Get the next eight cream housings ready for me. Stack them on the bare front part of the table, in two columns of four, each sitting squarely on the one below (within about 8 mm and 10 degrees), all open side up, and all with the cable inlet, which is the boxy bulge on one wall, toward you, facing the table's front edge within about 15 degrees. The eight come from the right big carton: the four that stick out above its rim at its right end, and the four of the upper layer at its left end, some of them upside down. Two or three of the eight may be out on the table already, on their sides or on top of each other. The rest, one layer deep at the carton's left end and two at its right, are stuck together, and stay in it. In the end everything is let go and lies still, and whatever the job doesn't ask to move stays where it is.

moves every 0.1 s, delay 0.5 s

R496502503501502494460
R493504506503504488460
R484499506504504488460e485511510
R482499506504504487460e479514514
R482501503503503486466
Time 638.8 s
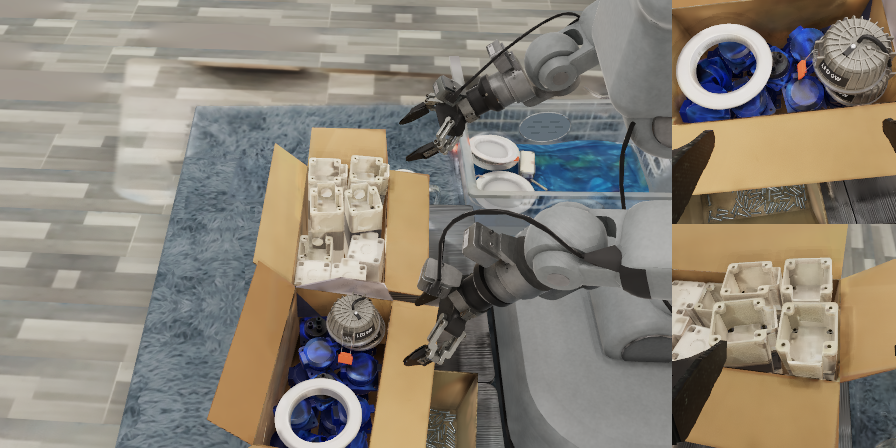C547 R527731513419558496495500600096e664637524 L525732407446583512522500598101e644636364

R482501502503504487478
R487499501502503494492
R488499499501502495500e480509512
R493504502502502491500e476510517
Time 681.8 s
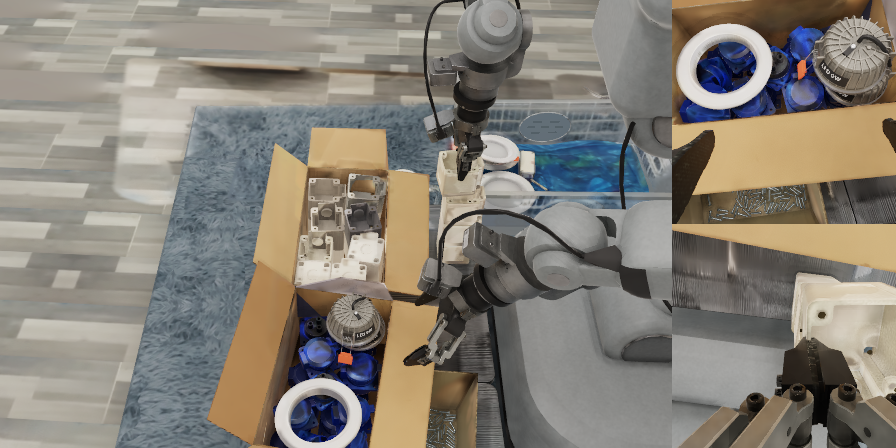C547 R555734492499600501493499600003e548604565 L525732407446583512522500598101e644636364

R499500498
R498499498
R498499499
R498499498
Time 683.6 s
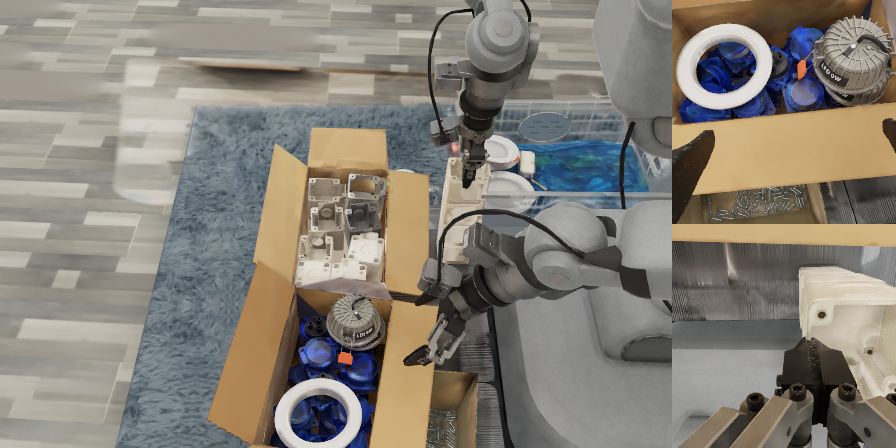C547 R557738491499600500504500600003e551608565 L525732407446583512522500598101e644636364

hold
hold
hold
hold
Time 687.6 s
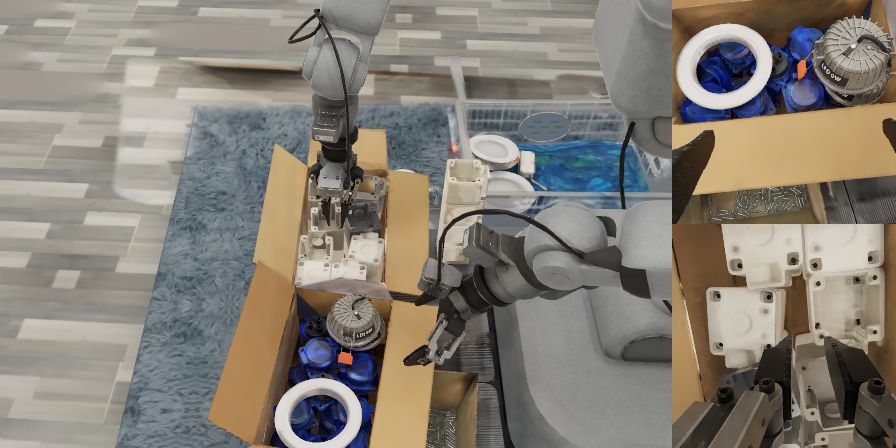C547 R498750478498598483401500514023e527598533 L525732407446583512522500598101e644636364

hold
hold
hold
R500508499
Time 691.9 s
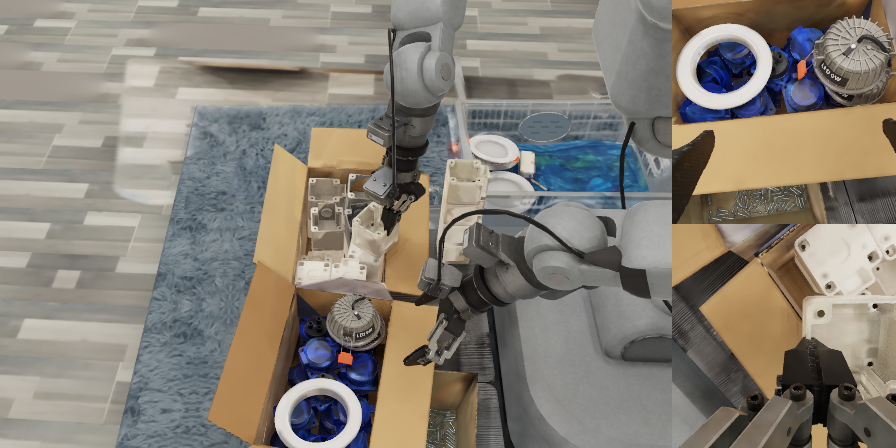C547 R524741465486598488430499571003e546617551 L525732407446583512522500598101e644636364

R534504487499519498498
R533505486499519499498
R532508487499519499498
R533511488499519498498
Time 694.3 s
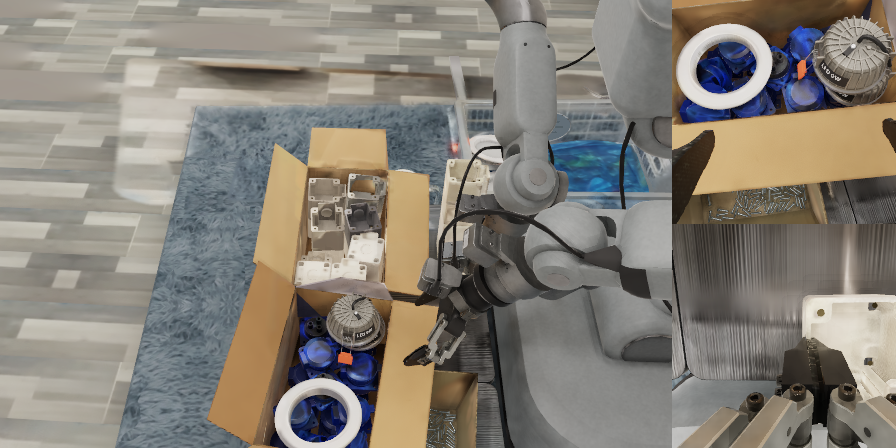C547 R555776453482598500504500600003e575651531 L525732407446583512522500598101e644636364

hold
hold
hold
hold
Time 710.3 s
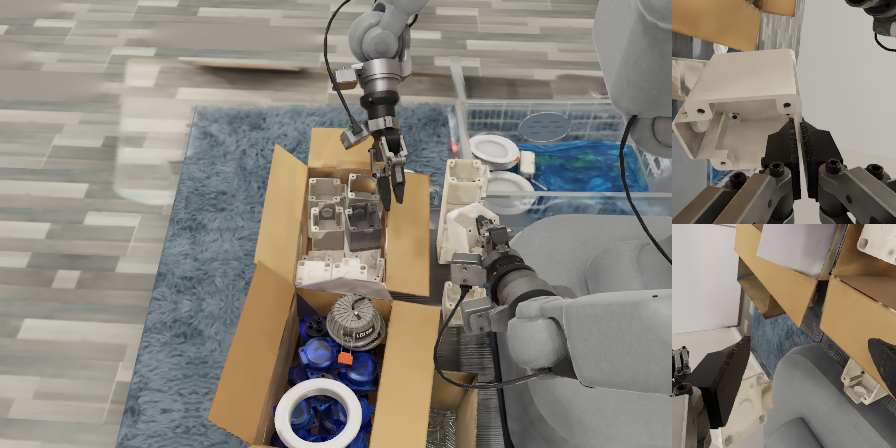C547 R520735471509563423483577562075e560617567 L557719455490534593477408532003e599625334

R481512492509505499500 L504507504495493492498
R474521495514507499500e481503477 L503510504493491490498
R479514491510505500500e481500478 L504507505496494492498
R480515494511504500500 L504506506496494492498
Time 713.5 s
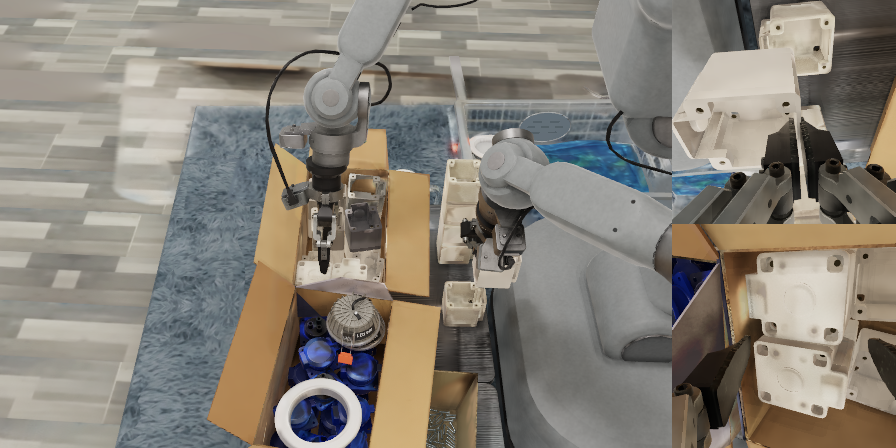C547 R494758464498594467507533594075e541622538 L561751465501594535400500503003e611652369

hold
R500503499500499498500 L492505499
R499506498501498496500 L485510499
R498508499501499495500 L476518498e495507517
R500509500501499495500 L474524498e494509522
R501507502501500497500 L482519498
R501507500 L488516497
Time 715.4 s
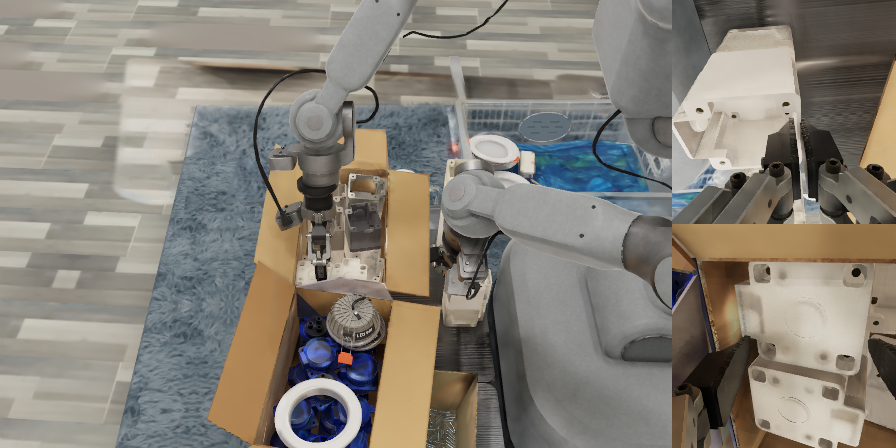C547 R494767460505594467508533594075e540627524 L550765464501594534400500503005e607656380

R503502501500500500479
R503502501500500500479
R503502501500500499479
R503502501 L500492500
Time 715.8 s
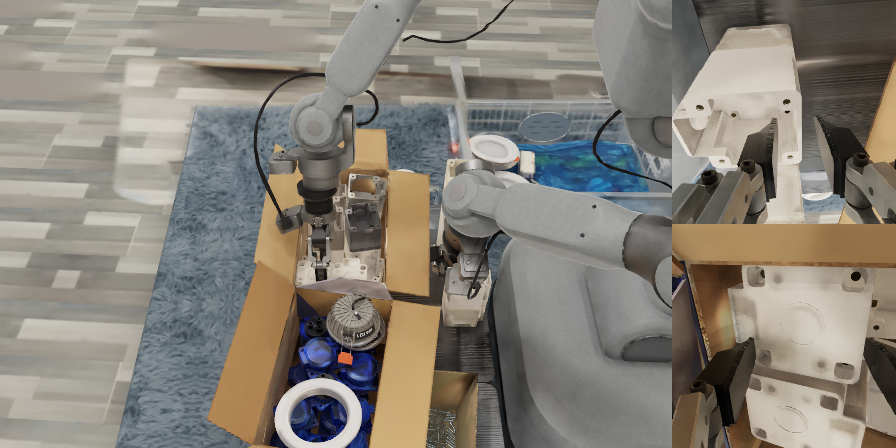C547 R493768460505595468507532594066e540627522 L550765464500594534400499503024e607656380

R503502501 L500485500
R504494502 L499480500
R504487503 L500479500501500501500
R501480502 L501477498506500507500
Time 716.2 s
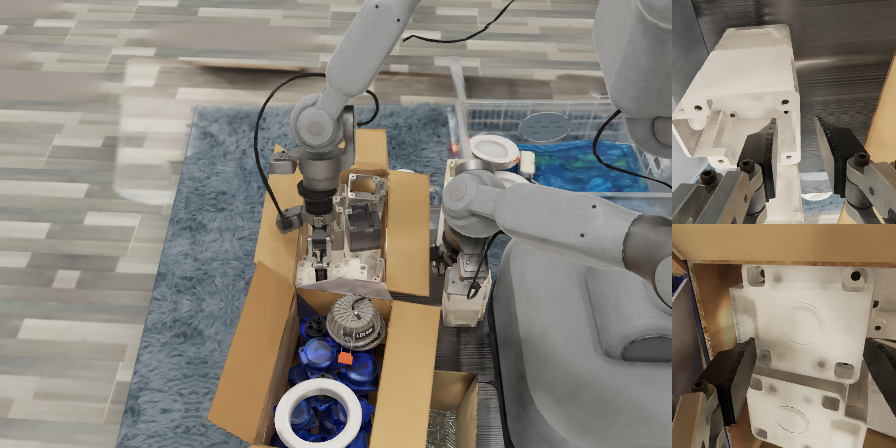C547 R493768460505594467507532594067e540627523 L550765464500594534400499503025e607656379

R497477499 L502476494511500512500
R498477499 L507478487512500513500e546479473
R499478499 L506478486512500513500e543477475
R498477499 L506478486512500513500
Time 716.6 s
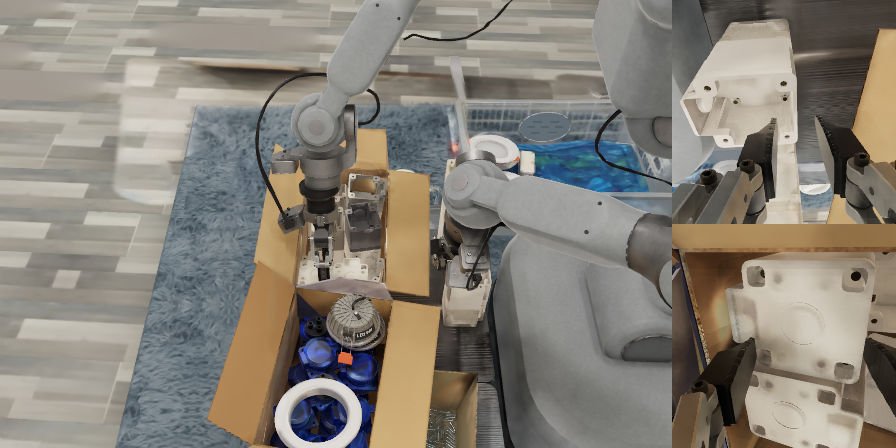C547 R496767462506595469507531595067e540626525 L550758464500594535400499502025e610655376

R498477499 L506478484512500513500
R498477499 L507479484512500513500
R499477499497500500490 L507480483511500513500
R506475496491502497490 L507481483511500513500
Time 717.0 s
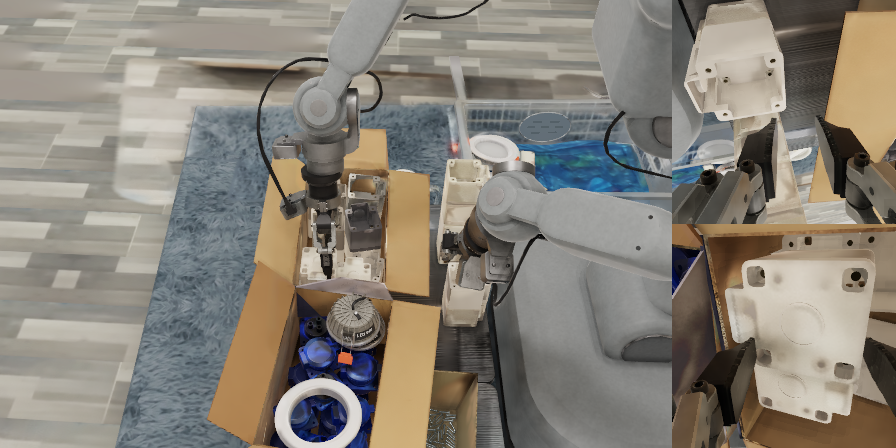C547 R496758463506595468507531595067e538620533 L550747461481583552403477501025e624647365

R512472495487503494490 L507481483512500513500
R518471495485504492490 L508484482511500512500
R520469492483504492490 L508485481511500512500
R522470493483504492490 L507484482511500513500e506490494
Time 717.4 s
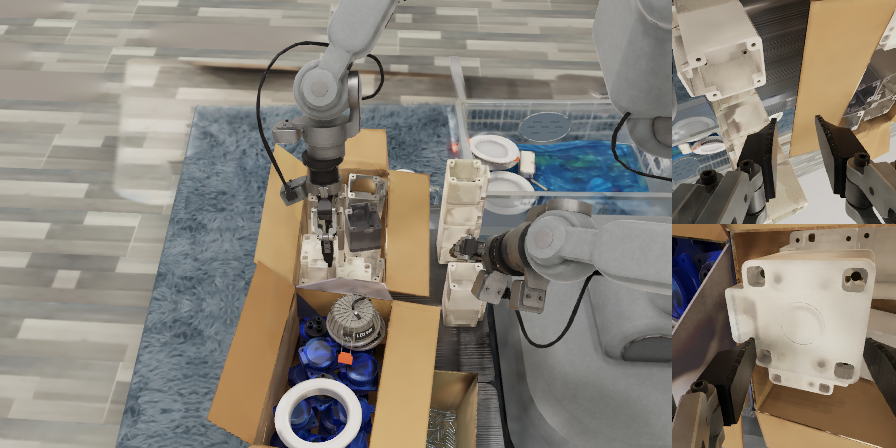C547 R497750463507594465508534594067e539616541 L551737456465566567410458495025e633637356

R524471493483504492490e510493522 L507485481511500513500
R525472491483504492490e510494518 L506484483511500513500
R526473494484504492490 L505485482511500512500
R526473494484504491490 L504484483511500512500e483502491
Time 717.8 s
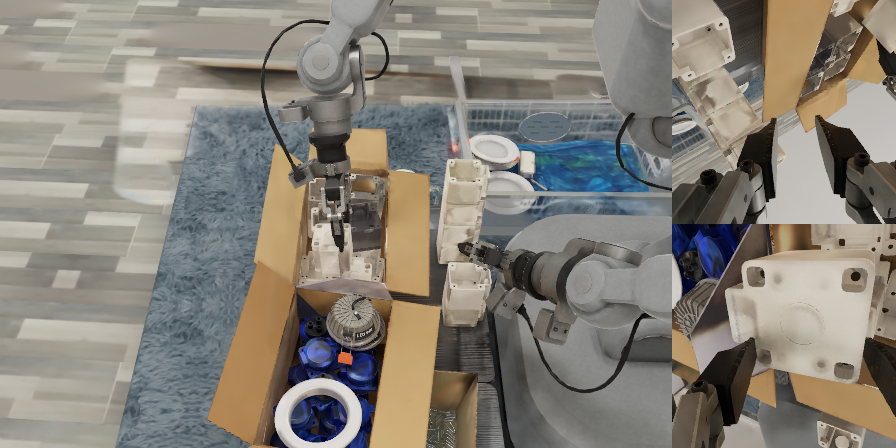C547 R505739461514583446517552584067e542613550 L553727451454544577420442485025e637631351

R527474492483504491490 L502484484511499513500e477505490
R526475494484503492490 L504485492510501512500
R527477496485503492490 L502487497510501511500
R529477496485503491490 L499493499506500506500e474507494
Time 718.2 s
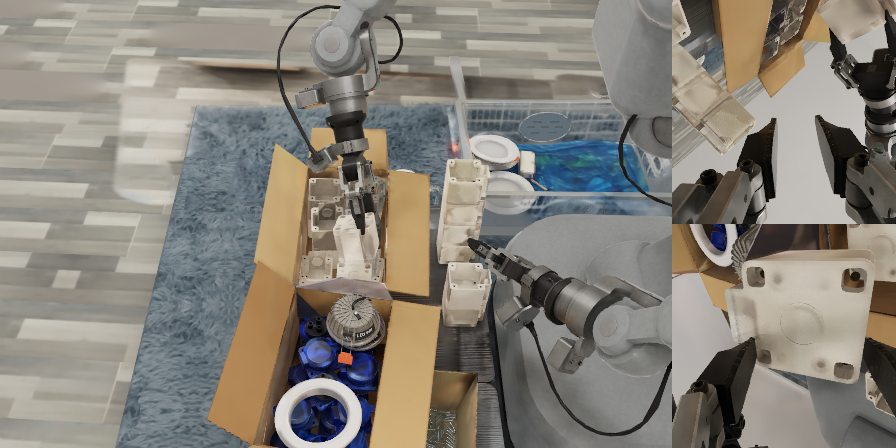C547 R514729458518568429527566570067e545611557 L555719446448522583431432475025e637630349

R529477495485503491490e485494483 L501502501e478501490
R529478496485502491490 L502503501
R527480496485503492490 L501501501
R518490499492501495490
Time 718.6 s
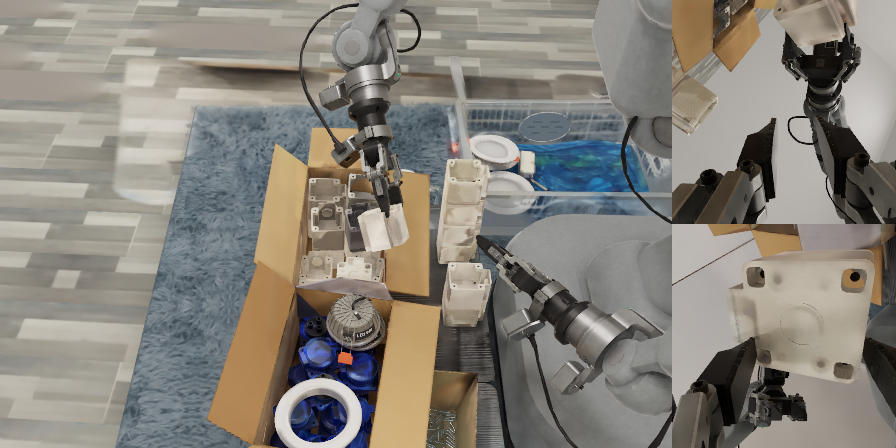C547 R525718454520545413540577549067e543607557 L554710441445498583445426462025e630631347

R516492498493502495490 Le482498491
R514486495491502496490 Le477497489
R517489496491502495490 L503501502
R512491497493502496490
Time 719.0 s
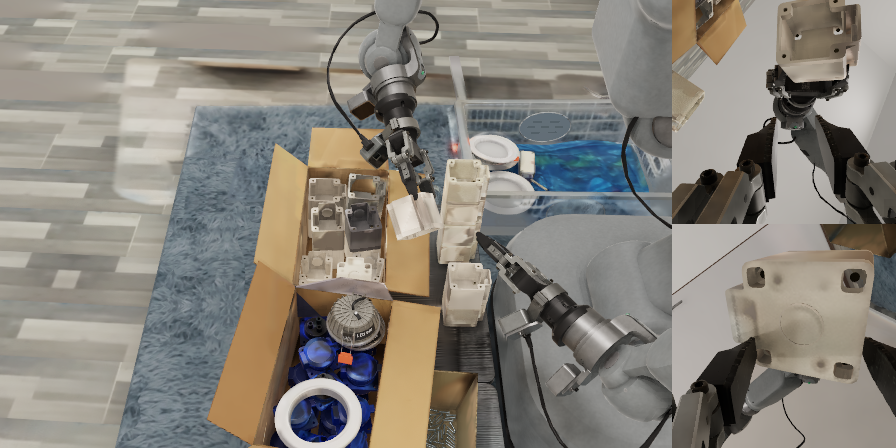C547 R537708451520520404552581528066e539607552 L554711442446497584445426462025e623632344

R510494497495501497490
R508495498495501498490 Le480498492
R507496498496501498490e499506493 L499500498e477497491
R504496497497501498490e498504493
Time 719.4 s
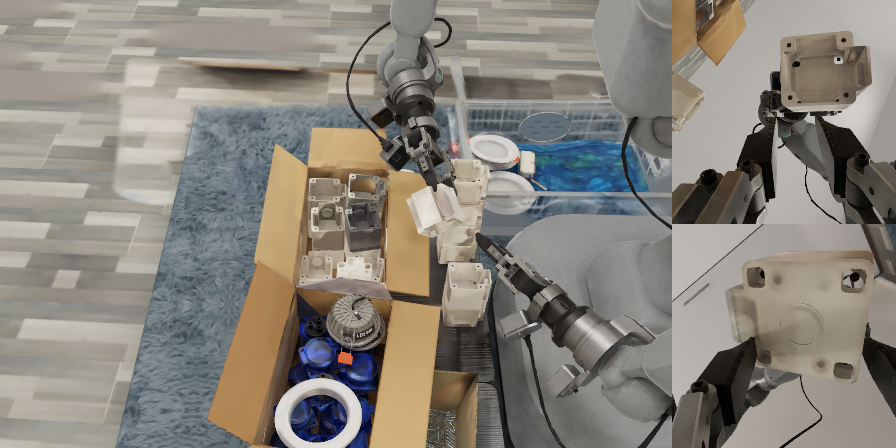C547 R543703450518508402557580517066e541611550 L555711442446497584445425462025e619632343

R504496498497500499490
R503496499497501499490
R504497498497501499490 Le484499495
R503496497497501499490 Le482498495
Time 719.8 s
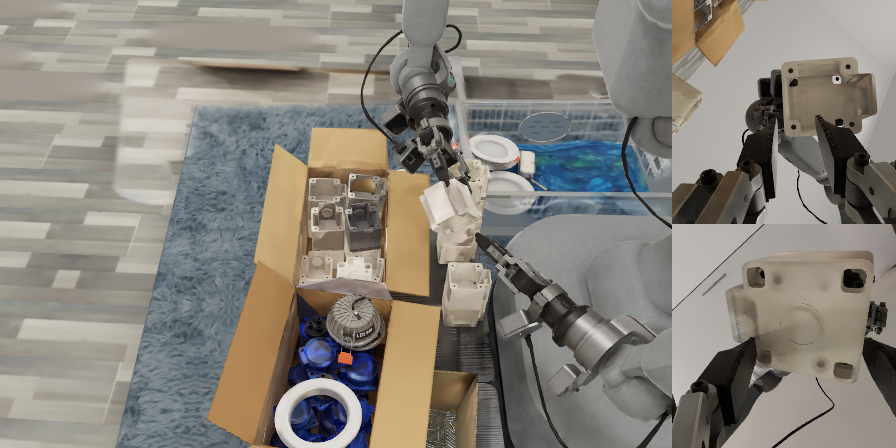C547 R547702449517501401560579511066e542614549 L554711442446497584445425462025e617632342

R501497498
R499498499
R497498499
R497498499
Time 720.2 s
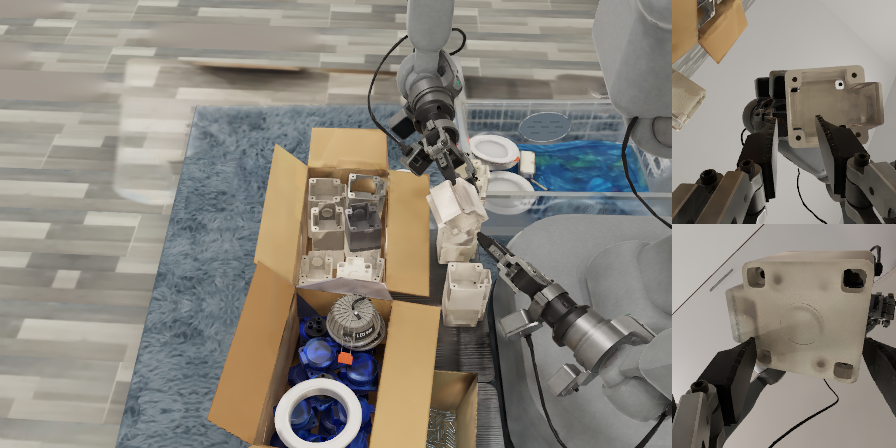C547 R549701449516498401562578508066e542615548 L554711441445497584445426461025e614631341

R498498499
R498498499
R499498499
hold
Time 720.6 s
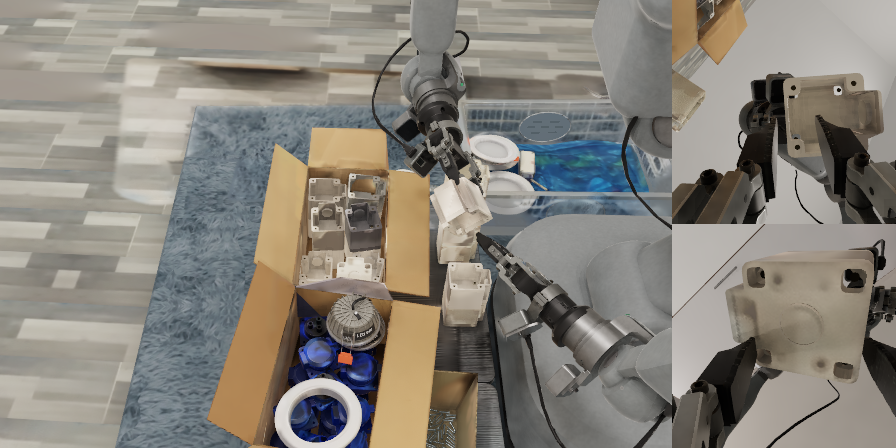C547 R549701449516497401562578507066e542616548 L555711442446497584445426462025e611631340

hold
hold
hold
L498500506502501501500
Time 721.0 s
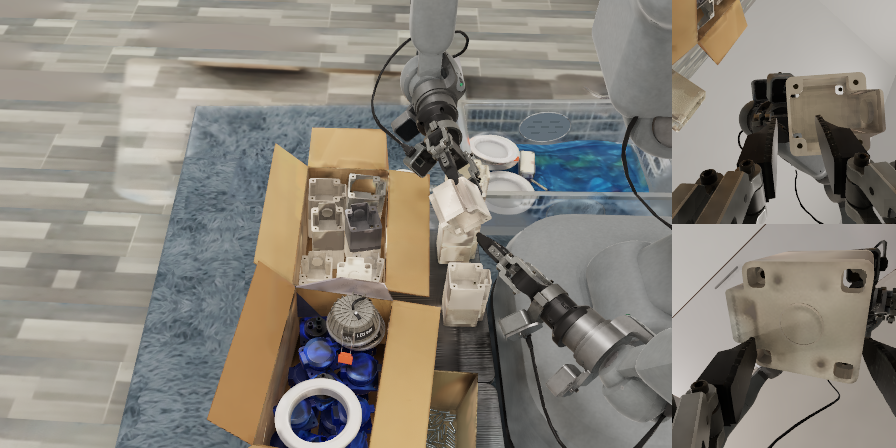C547 R549700448516496401562578507066e542616548 L555711441446497584445426462025e610632341

L495499513504502502500
L493499517503502502500
L492500515
L494500512e486503501
L494499510e485502500
L498499509
L498500505
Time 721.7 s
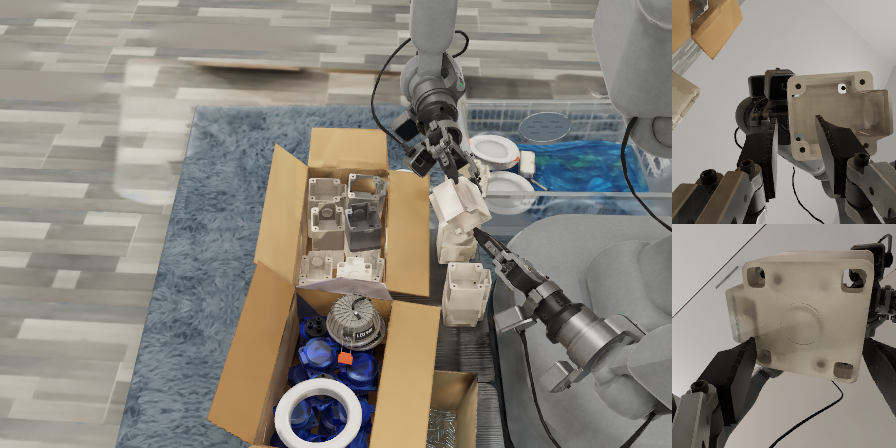C547 R549700448516496401562578507066e542616548 L552710446447493585446426460025e608634342

L499500504500500499476
L500500503500500499476
L501500501500500500485
hold
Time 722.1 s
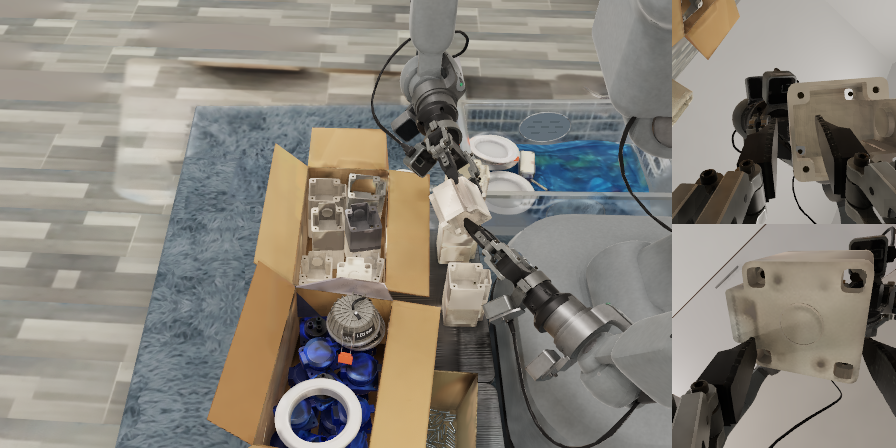C547 R549700448516496401562578507066e542616548 L550710449448493585446426460025e606635343

hold
hold
R499501501500500500514
R499501500500500500513
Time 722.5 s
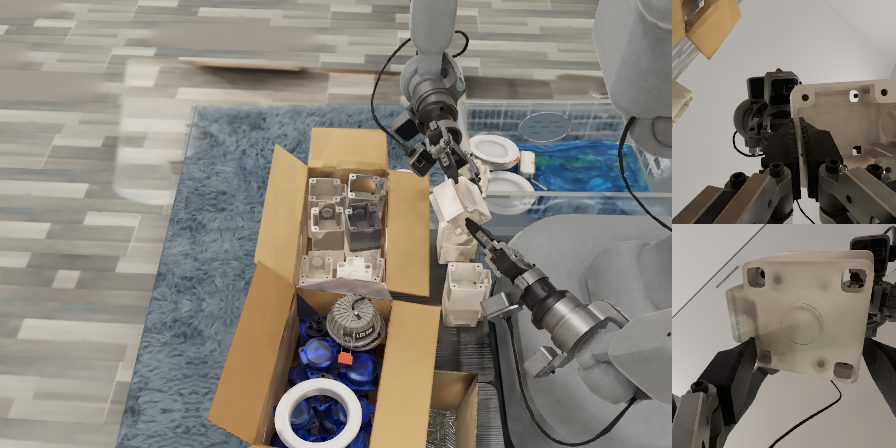C547 R549700448516496401562578507066e542616548 L550710450448493585446426461003e605635343

R499501500500500500511
hold
hold
hold
hold
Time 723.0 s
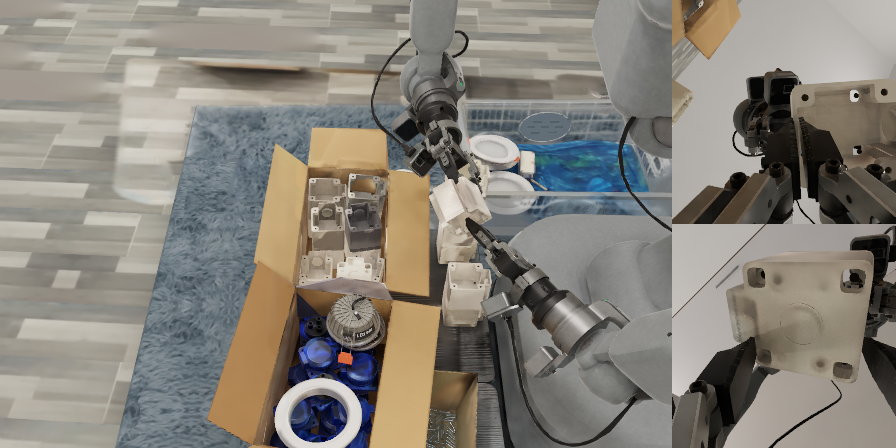C547 R548700449515496401562578507075e542616548 L550710450447493585446426460003e605635343

R499500512 L502500494499501502498
R496501525 L504500487498503503498
R493507527503497505500 L502506488494507508498e482495494
R493510521505493510500 L501509494492510512498e476498497
R487509513504491514500 L499510501491511514498
R485512509505490516500 L499511502490511513498
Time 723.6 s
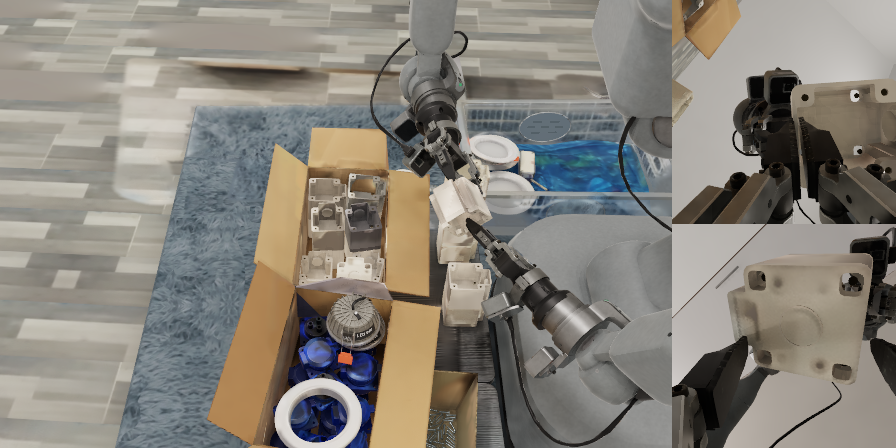C547 R548699451515495401562578506078e542615548 L551710449449493585447425462003e603635343

R484514506505490517500 L498510502491511513498
R484514506505490517500 L497510502491512514498
R485515505505490516500 L497511503491511514498
R484514504506490516500 L497509505491511514498
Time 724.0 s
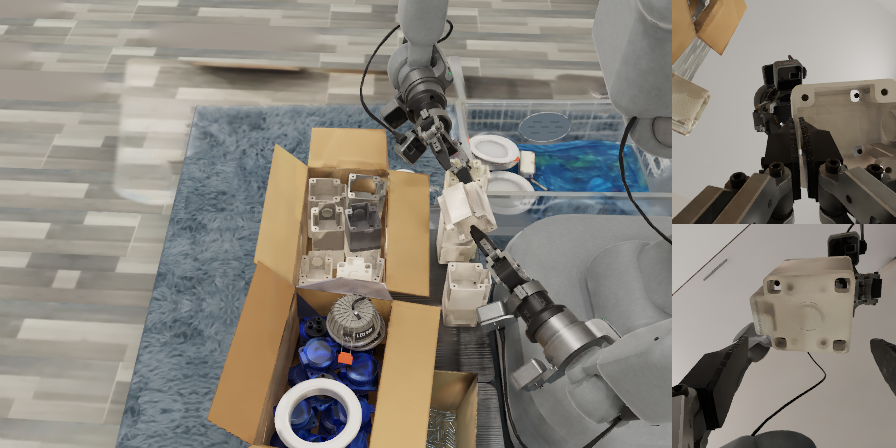C547 R546703458525503403550585516078e540613547 L553714447462495592456413477003e598634342

R485515504506490516500 L499509505491511514498
R485514504505489516500e493493493 L497508504491511514498
R485515504505489516500 L497508504491512513498e481495499
R482513501504491517500 L497507505492512513498
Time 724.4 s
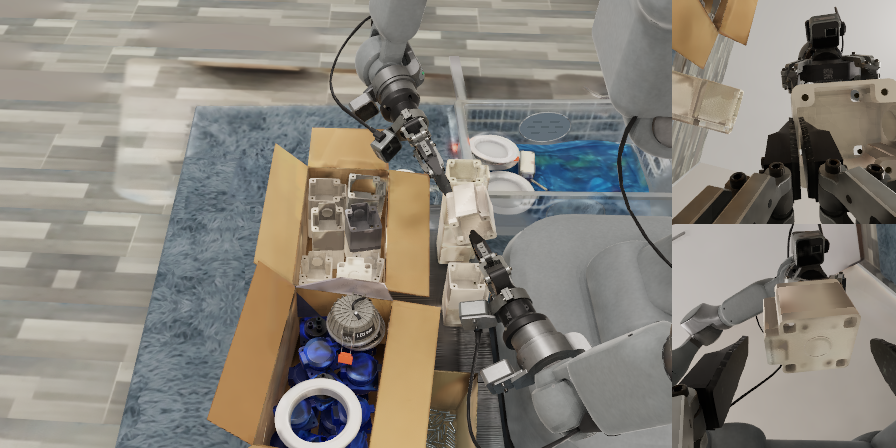C547 R541708460536515408529592526078e537611544 L553718448477501597470405493003e592634342

R483513501505490516500 L498507505492511514498
R485513501505490516500 L499508505491511514498
R484513502505490516500 L499507506491512514498
R486513503505489515500 L497506506492512514498
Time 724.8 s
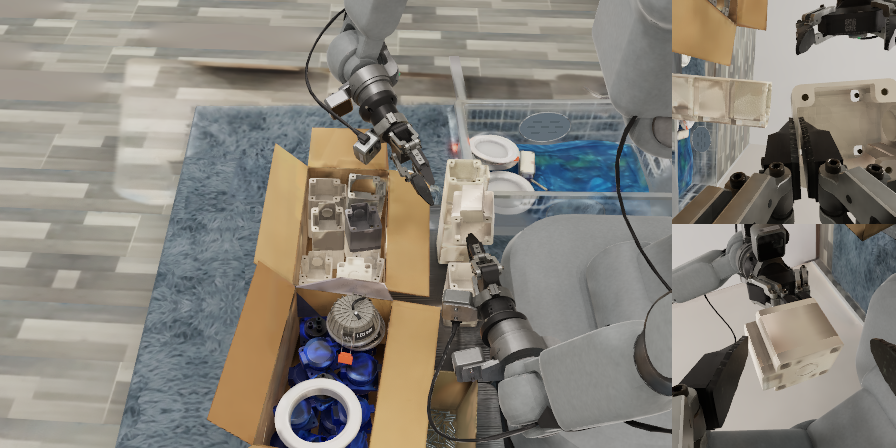C547 R537715461544531416504593536078e533608539 L553722450492511599489401510003e586633342

R487513502505489516500 L497506506492511513498
R485514501505490516500e497491499 L498506506492511513498
R487513502505490515500e498493502 L499505506492512514498
R485511498503491515500 L498506506492512514498
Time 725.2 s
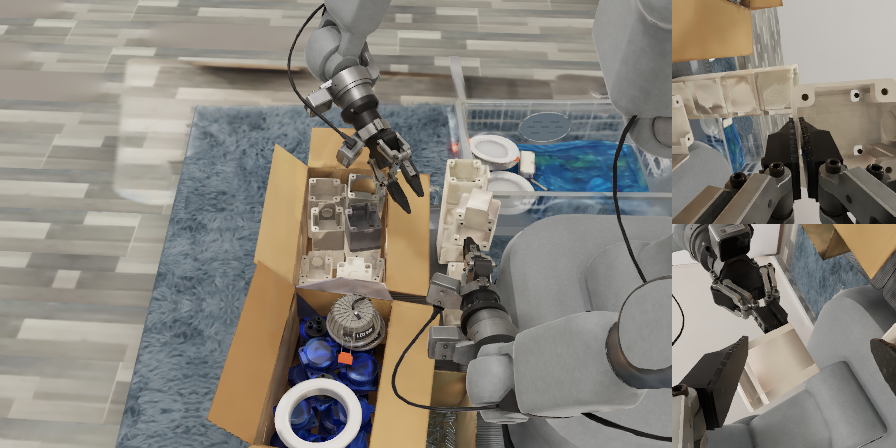C547 R531721462547547425477588541078e530604536 L553727452506524597512403523003e580631342

R486511498504490516500 L498506506492511514498
R486512499505489516500 L499506507492511513498
R488512500505489515500e498494499 L500505507492512513498
R488513501504490515500e500497502 L499505507492512513498
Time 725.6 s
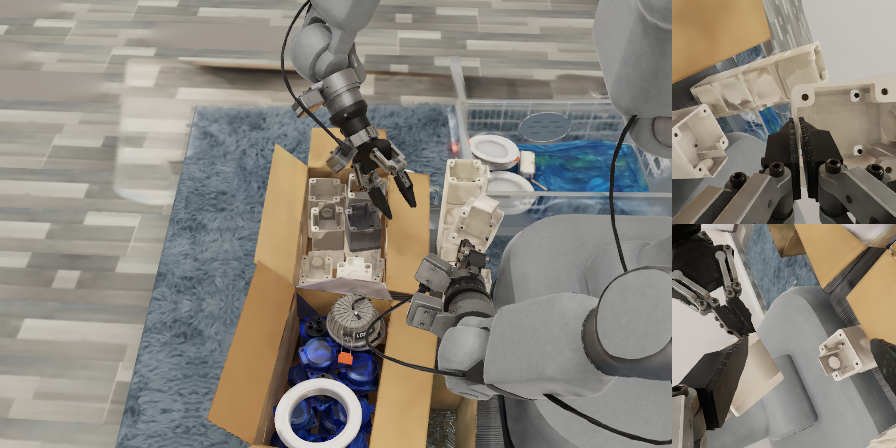C547 R526728463545563437452577542078e528600533 L552731454516538591535411531003e575629342

R487511497503491515500 L500505509493512513498
R489512498504490515500 L501505509493512513498e493501504
R488512498505489515500e499498498 L501506508492512513498e494501504
R489514500505489515500e501502501 L499505509492511513498
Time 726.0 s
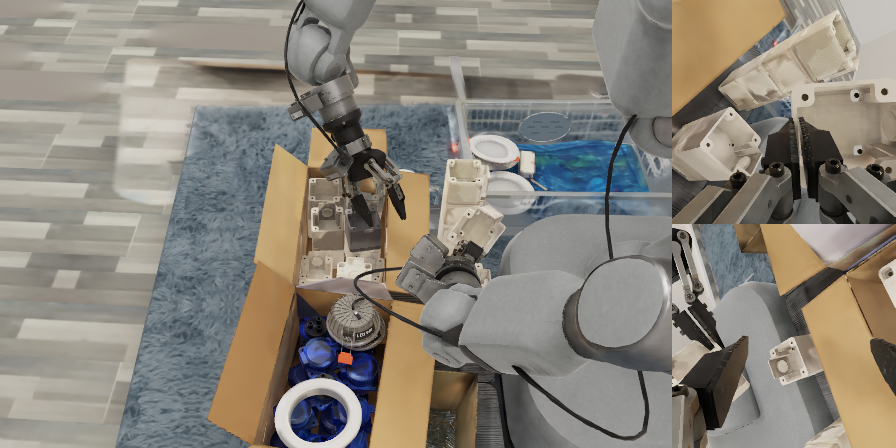C547 R520734464538577449429560538078e526597530 L551736455521553582556425534003e571628342

R489513496503491514500 L499504510492512514498
R492514496504490514500 L502505509492512513498
R492515498505489515500 L502505509493512513498
R492514498505489515500e503508501 L502506508492512513498
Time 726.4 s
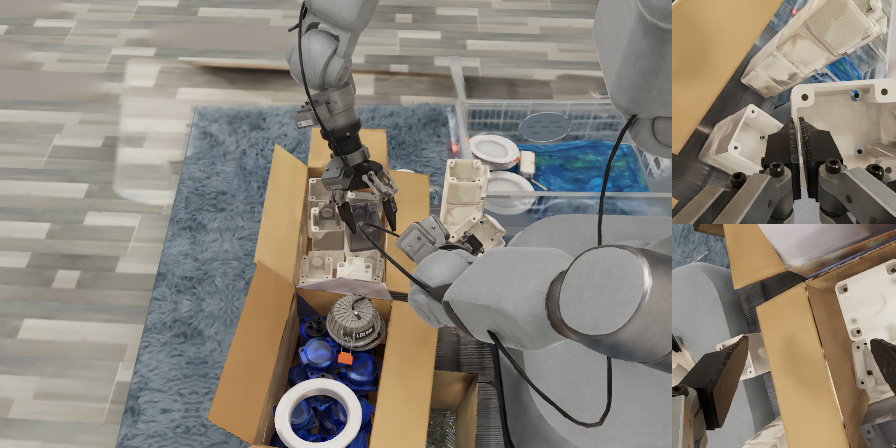C547 R514741464525588460412537528078e525595529 L550740456522569569577444530003e566627344

R493513499504490514500e505512506 L502506507492512512498
R497512495502493511500 L502504508494510510498
R500510496502494508500 L501503505495507508498
R501505499501497503500 L502505504495508508498
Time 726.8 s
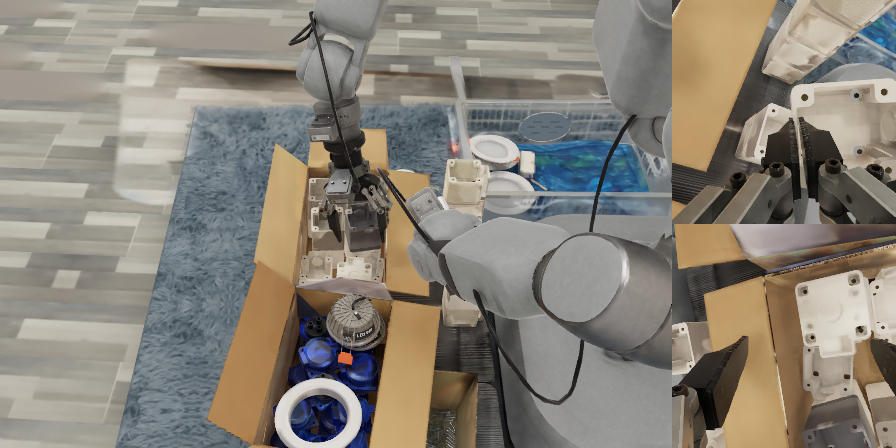C547 R508747463510595469402515516078e525597528 L549743458518581556591465522003e562628347

R502502502e505509511 L502505504495509509498e485499511
Re507510514 L502504505495508508498e483498512
L502504503495508507498
R500499498 L502505503495507507498
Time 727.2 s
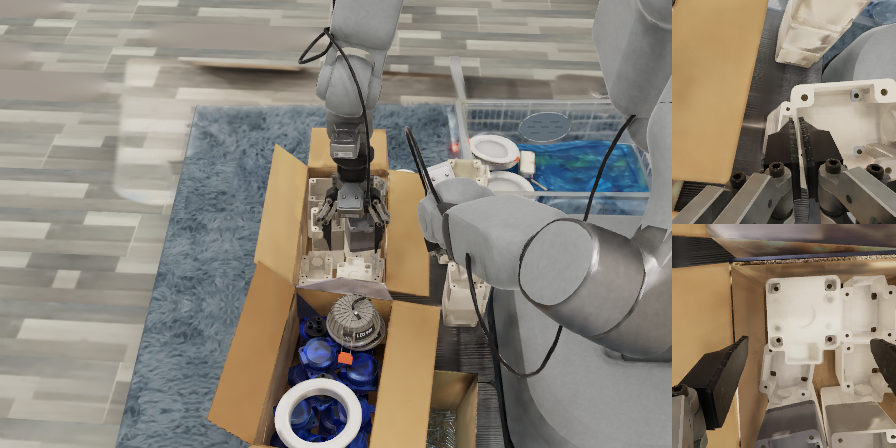C547 R506751462498596473400500507078e526599528 L549746460512587547597479514003e558629351

R499500500 L502505502495507508498
Re505506509 L503504502496506506498
Re505506509 L503501502498503502498e489497507
Le491495503
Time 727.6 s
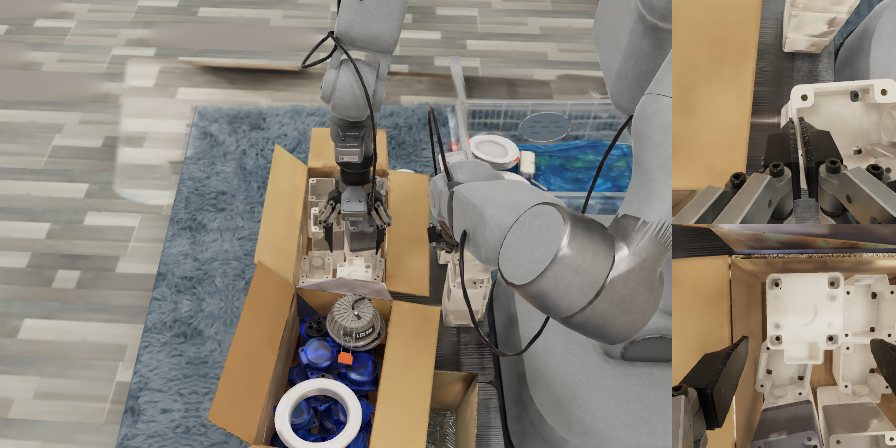C547 R507752463499596473400500506078e527602530 L548748461505592538600493503003e554629355

hold
hold
hold
hold
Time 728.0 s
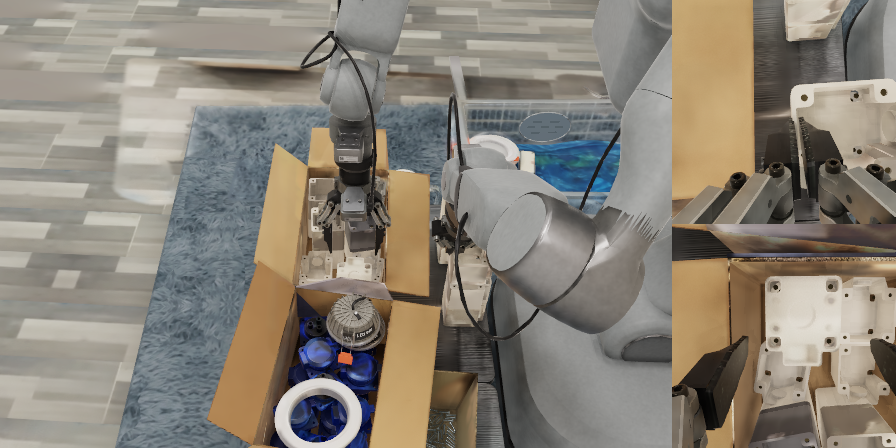C547 R506751463498596473400500506078e528602531 L548749462501594534600499497003e552630358

hold
hold
hold
hold
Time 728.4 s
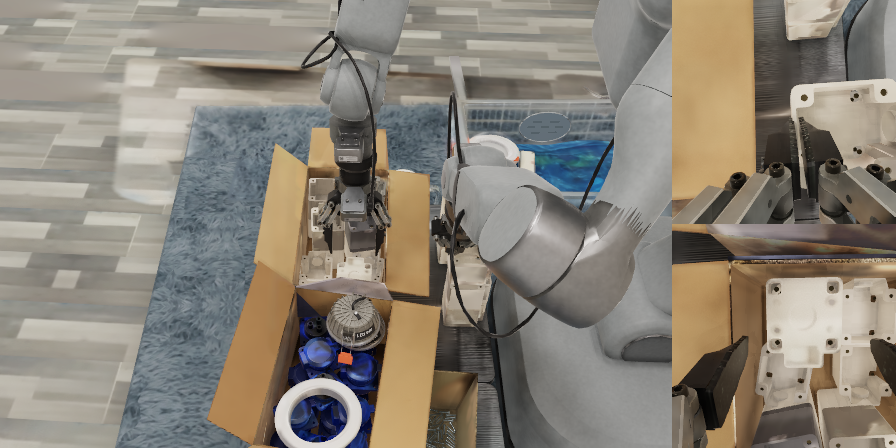C547 R506751463499596473400500506078e528603531 L548749462501594534600500497003e550629359

hold
R500504500 L500504499499500500498
R499508500500500501500 L501507498498500500498
R499510498 L501508498
